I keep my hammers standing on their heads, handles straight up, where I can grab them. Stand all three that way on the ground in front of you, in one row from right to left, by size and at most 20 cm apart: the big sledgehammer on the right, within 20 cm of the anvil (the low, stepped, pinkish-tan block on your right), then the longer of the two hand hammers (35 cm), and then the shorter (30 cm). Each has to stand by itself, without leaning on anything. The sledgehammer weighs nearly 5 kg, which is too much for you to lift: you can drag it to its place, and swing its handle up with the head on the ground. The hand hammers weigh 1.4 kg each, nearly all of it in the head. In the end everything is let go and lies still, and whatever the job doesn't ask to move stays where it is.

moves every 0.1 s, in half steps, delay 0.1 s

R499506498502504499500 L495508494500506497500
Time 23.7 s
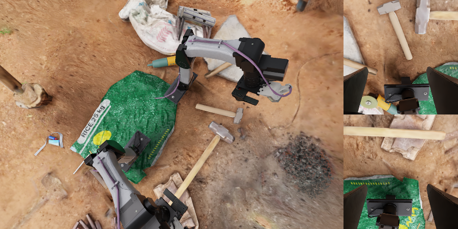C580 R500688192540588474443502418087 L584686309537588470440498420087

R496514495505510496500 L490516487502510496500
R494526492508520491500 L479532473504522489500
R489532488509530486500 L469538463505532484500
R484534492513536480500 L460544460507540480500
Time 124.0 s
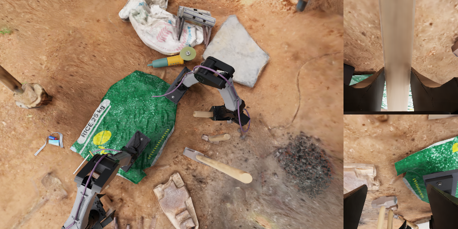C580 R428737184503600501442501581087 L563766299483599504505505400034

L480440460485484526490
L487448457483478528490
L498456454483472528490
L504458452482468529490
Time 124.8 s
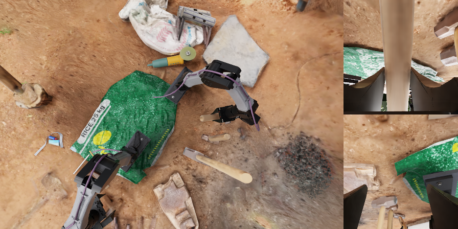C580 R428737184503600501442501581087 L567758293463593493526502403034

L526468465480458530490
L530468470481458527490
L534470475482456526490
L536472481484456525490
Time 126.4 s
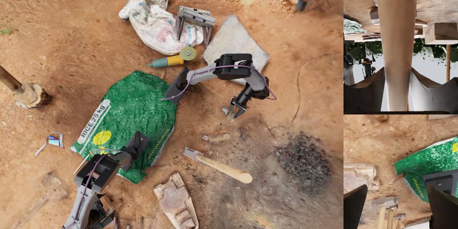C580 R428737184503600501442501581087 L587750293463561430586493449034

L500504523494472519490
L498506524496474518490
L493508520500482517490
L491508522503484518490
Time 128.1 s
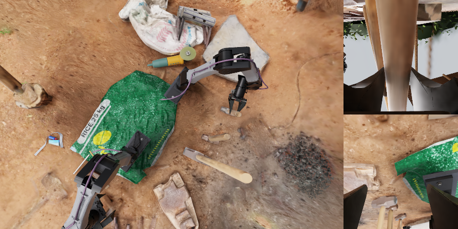C580 R428737184503600501442501581087 L590748297479546414596492473034

L486512508513502510490
L488514507512502509490
L488514504509502508490
L490512503507502510490
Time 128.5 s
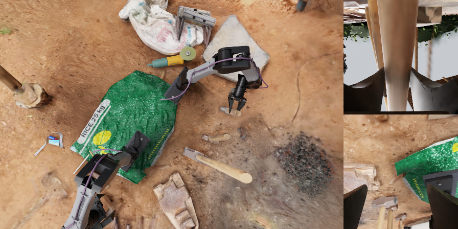C580 R428737184503600501442501581087 L590748298479548415596494472034

L490512503506502508490
L490512503506500508490
L490512503506500508490
L490512503506500508490
L491512502506500508490
L491512502506500508490
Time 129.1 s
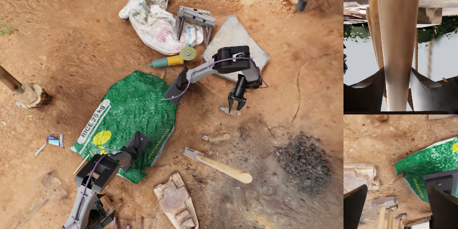C580 R428737184503600501442501581087 L590748298478549415596494472034

L491512502504500509490
L491512502504500509490
L491512502504500509490
L493500500502500509490
L493488500500500510490
L493474498496502511490
L498462491490502510490
L507456482481500504490
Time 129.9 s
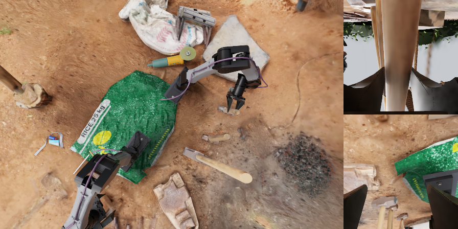C580 R428737184503600501442501581087 L586748300472551419595504469035

L521450474470498497490
L532446463458494491490
L540446457453490488490
L542454453450488487490
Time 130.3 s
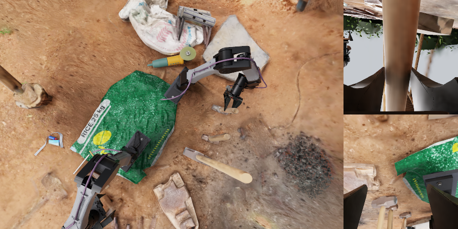C580 R428737184503600501442501581087 L582748301465549420593511466035

L543462447450486487490
L543464450455486487490
L542470456461486485490
L541476461465486484490
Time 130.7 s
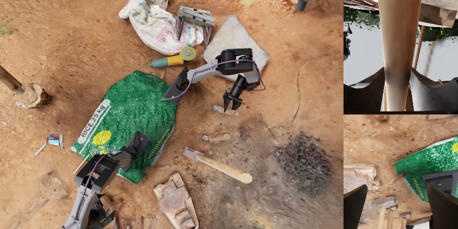C580 R428737184503600501442501581087 L583748298464542417593511466035

L541482464467488483490
L539484465470488483490
L537490469474490482490
L534496472476492481490
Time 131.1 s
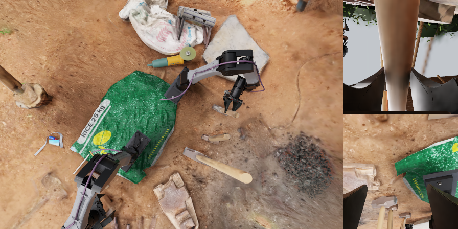C580 R428737184503600501442501581087 L583749297466540415594511468034

L532498473477492482490
L531498474477492482490
L530498477478494481490
L529496478477496480490
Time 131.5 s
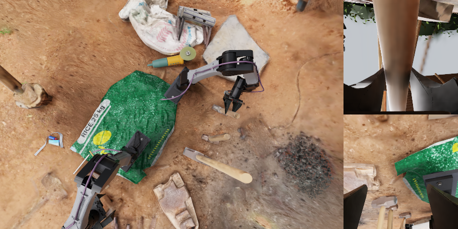C580 R428737184503600501442501581087 L584749296467538414594512469034

L529496478479496478490
L529498478479496478490
L527496479482496479490
L527496482482496479490
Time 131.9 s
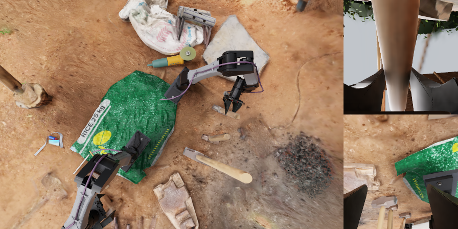C580 R428737184503600501442501581087 L584749296467536413595513470034

L528496487483496478490
L526494488483498478490
L526496488483498478490
L528496487483498478490
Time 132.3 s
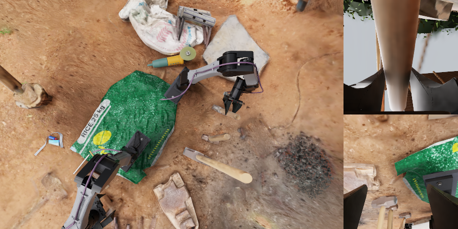C580 R428737184503600501442501581087 L584749295468536412595513470034

L526494488485498476490
L524494489485498476490
L526494491485498476490
L526494491485498476490
L526494491486498475490
L526494491486498475490
L523494490486500475490
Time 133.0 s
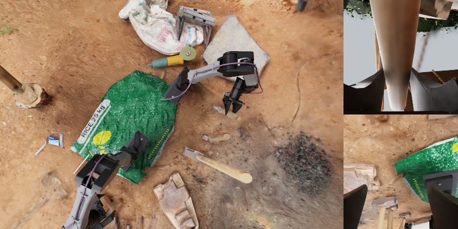C580 R428737184503600501442501581087 L584749295468535412595514471034

L523494490486500475490
L524494492486500475490
L524494492486500475490
L524494492486500475490
L524484492486498475490
L524474492486498475490
L524462492486496475490
L524450492485494474490
L524438492486490475490
L526428491486488475490
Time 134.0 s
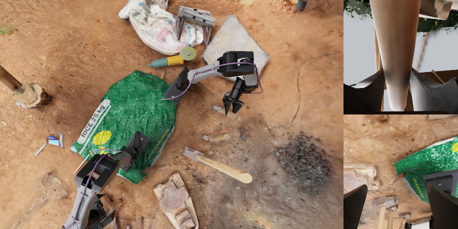C580 R428737184503600501442501581087 L584749295468537413595512470034

L530422490486484478490
L533416487482480479490
L535410483478476481490
L536404481475474484490
